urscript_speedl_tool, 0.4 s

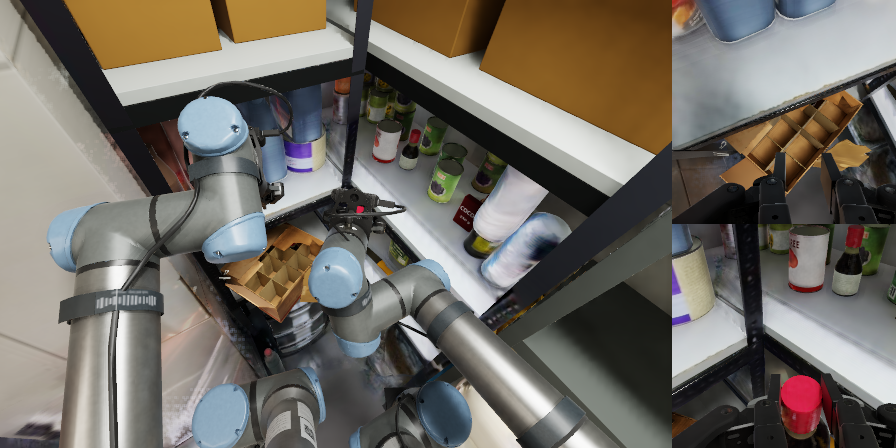R 67 500 459, 19 45 87, 98 -1 -21, 29. L -164 468 438, -7 90 44, 99 0 15, 26. Camera 998, 2 77 64, 100 -3 0

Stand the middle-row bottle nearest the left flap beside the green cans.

speedl(in_tool([0.010, 0.016, -0.004, -0.06, 0.02, 0.03]), a=5) # right
rq_move(254) # right
speedl(in_tool([0.000, 0.000, 0.000, 0.00, 0.00, 0.00]), a=5) # left
rq_move(178) # left
